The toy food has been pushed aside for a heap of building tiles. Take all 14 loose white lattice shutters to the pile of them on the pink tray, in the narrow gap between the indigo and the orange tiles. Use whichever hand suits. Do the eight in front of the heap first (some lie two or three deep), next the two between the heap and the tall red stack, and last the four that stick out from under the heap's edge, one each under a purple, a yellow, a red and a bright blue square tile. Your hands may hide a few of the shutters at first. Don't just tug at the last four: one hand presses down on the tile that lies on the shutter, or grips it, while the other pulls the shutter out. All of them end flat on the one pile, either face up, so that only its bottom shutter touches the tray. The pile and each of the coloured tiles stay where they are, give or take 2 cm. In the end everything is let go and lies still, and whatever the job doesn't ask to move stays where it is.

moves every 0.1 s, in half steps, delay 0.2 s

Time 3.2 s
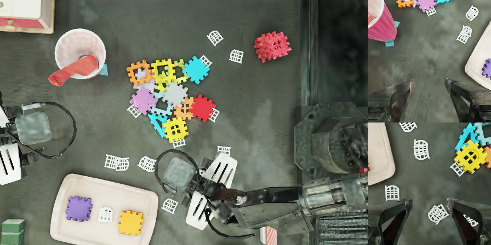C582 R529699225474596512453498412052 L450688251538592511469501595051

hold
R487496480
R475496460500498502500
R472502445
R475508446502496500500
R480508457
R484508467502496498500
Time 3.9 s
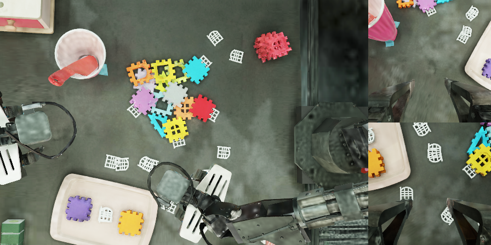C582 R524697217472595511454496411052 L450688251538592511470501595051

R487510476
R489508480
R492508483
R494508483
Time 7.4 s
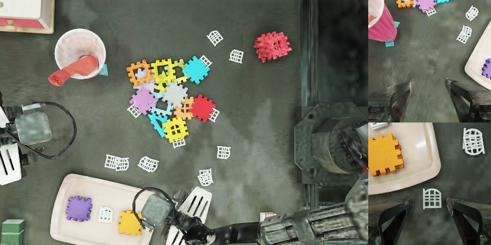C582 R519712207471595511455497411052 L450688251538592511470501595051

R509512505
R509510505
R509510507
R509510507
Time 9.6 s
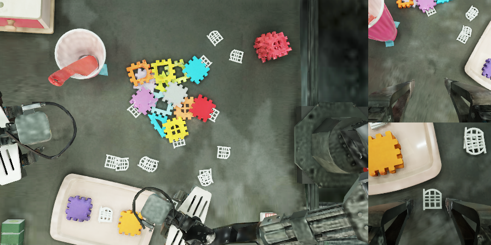C582 R519712207471595511455497411046 L450688251538592511470501595051

R505504505500500498492
R503504505500500498492
R503502507500500500492
R503502507500500500492
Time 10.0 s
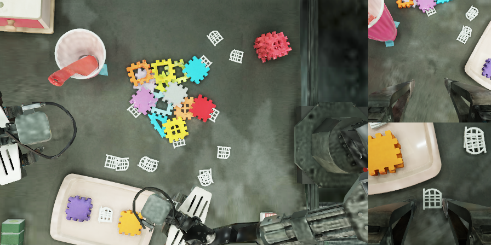C582 R519712207471595511455497411035 L450688251538592511470501595051

R505504507500500498492
R503502505500502498492
R503504505500502498492
R503502505500502498495
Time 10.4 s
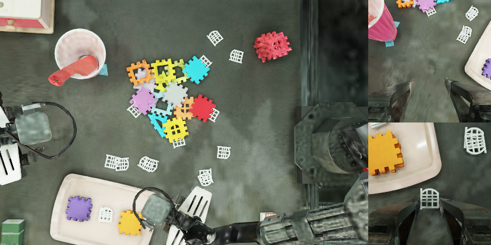C582 R519712207471595511456496410028 L450688251538592511470501595051

R503502505500502498495
R503494505500500498506
R504484503
R499460504
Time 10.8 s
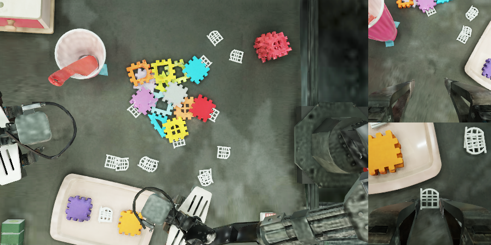C582 R519712207471595510456496410027 L450688251538592511470501595051

R492436503
R484442498
R480456495497502508500
R484472498497502508500
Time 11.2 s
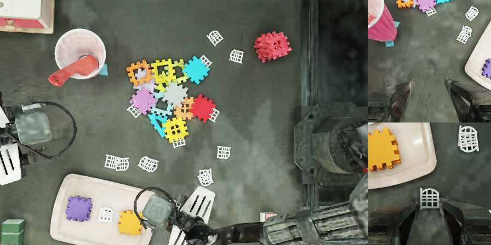C582 R521708208475596512456499410028 L450688251538592511470501595051

R484472498497502508500
R484474498497500508500
R484476498497500508500
R486480498499502506500
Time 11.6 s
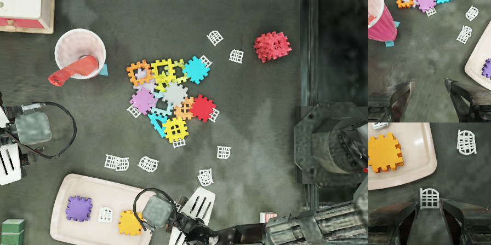C582 R521707208474596511456499410028 L450688251538592511470501595051

R490488499
R496494499
hold
hold
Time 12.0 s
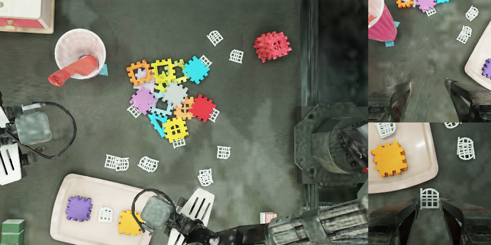C582 R519704208472595511455497411028 L450688251538592511470501595051

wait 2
R470496496500496500500
R440492493500492500500
R442500496500494498500
R439508499501494496500
R432510496501490496500
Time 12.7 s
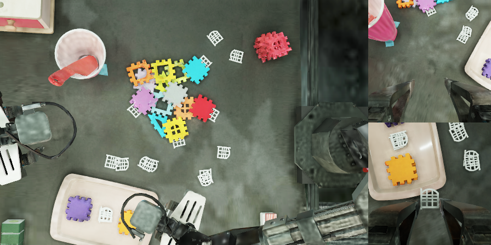C582 R510701206470595509458496409028 L450688251538592511470501595051

R424512495501490496500
R448514497501494496500
R448514497501494496500
R442514494501492496500
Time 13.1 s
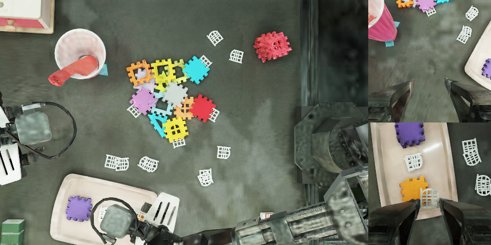C582 R499700205470595508463496407028 L450688251538592511470501595051

R440514495500490498500
R448512497500492498500
R468512499
R476518499
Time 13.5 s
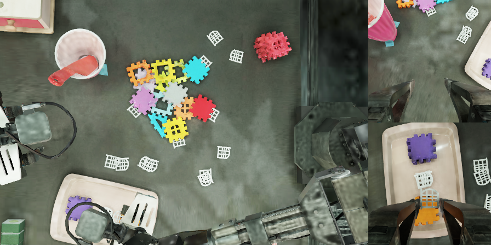C582 R488700204469595506468496405028 L450688251538592511470501595051

R478524499500496498500
R480528497
R482524499
R486524502501496496500
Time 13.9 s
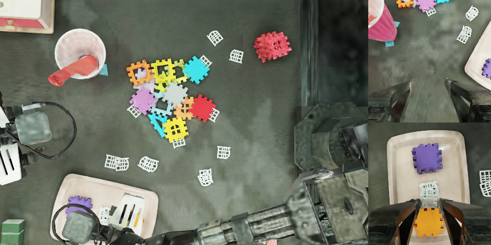C582 R485702204469595506469496405028 L450688251538592511470501595051

R488518500
R494522501
R498524500
R502528500
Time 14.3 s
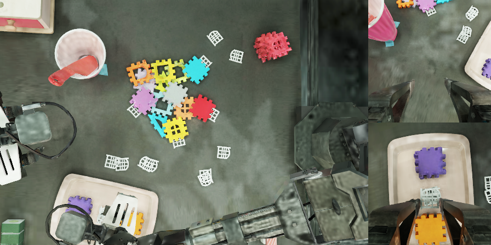C582 R483704204470595506471496404028 L450688251538592511470501595051

R500520500
R502518502
R503516505
R501514504
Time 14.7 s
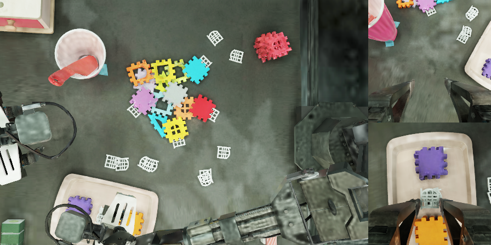C582 R482705203470595505471496404028 L450688251538592511470501595051

R501514504
R504516503
R504512503
R502508502
R502504500
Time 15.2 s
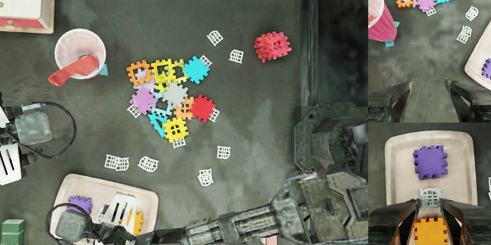C582 R482706204470595505471496404028 L450688251538592511470501595051

R502504500
hold
hold
hold
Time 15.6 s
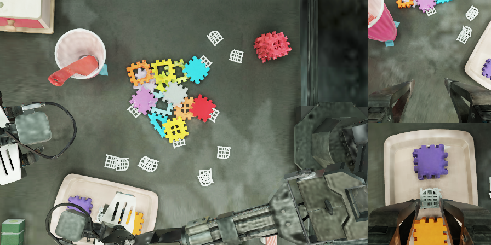C582 R482707204470595505471496404028 L450688251538592511470501595051

R502500500500500500514
R502500500500500500508
hold
hold
hold
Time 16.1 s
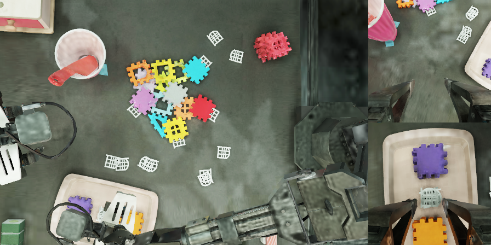C582 R483707204471595506471497404036 L450688251538592511470501595051

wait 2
R503482508500496500500
R507464519502490500500
R518462545500484502505
R523462564499482504505
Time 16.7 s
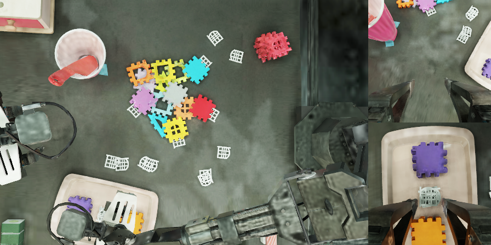C582 R484707205472596506474498403036 L450688251538592511470501595051

R526472574497482504500
R528480575497480504507
R526484568497482504507
R522486558497484504500
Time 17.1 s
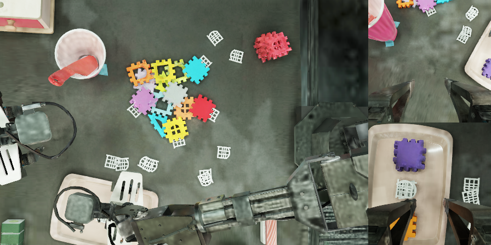C582 R490704219471596502489498401044 L450688251538592511470501595051

R518486545499488504500
R514492532499490504500
R511496524497492504500
R508500517498494502500
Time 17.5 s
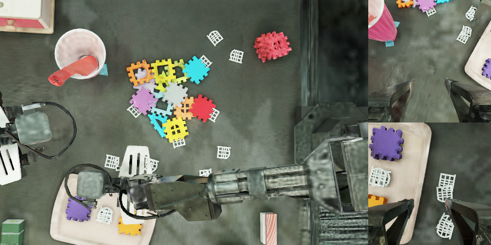C582 R493705227471596500497499400046 L450688251538592511470501595051

R504498517
R504498513500496502500
R503496510
R502496512499496504500
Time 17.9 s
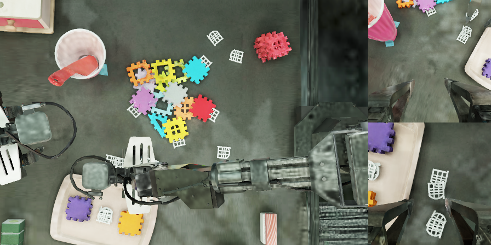C582 R495707230471596498500498400046 L450688251538592511470501595051

R502496512
R501494508
R499490504
R498488500
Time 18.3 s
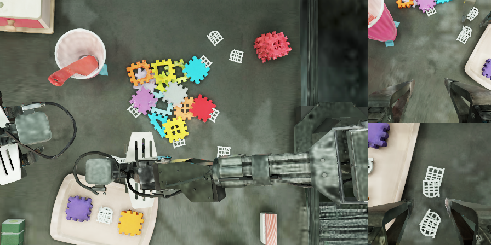C582 R496708233471596498502499400046 L450688251538592511470501595051

R498488498
R496488497
R496490497
R496490497
R498494498
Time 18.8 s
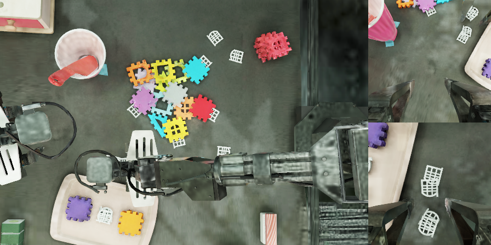C582 R496707233470595498502498400046 L450688251538592511470501595051

hold
hold
hold
hold
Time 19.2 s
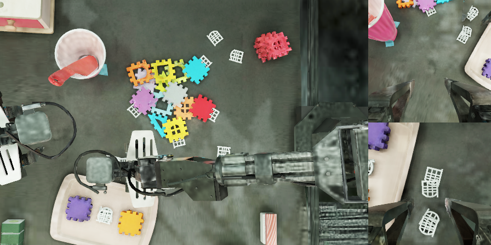C582 R496706233469595498502498400046 L450688251538592511470501595051

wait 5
R486512500
R470520500
R474532498
R486538500
R494534501
R494528501
R496524501
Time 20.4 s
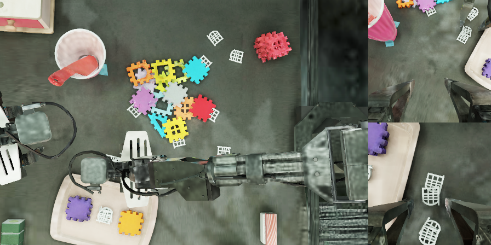C582 R493710232469595497502498400046 L450688251538592511470501595051

R498522502
R498518502
R498518502
R500516502499500496495
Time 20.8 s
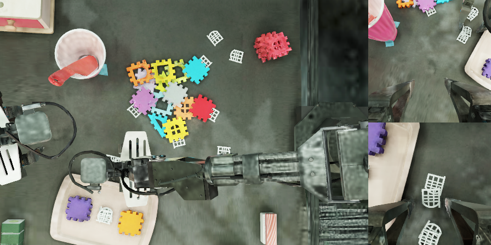C582 R492711232468595497502498400046 L450688251538592511470501595051

R500516502499500496495
R498510502500500498492
R500506502500500498492
R500504502500500500492
